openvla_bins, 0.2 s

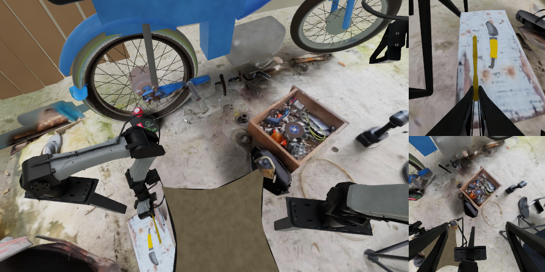R 407 -160 384, 11 4 99, 99 9 -11, 98. L -248 375 891, 32 92 24, -92 37 -17, 10. Camera 1032, -4 -49 -87

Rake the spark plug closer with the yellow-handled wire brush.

128 128 128 128 128 128 255 127 105 117 130 124 121 0
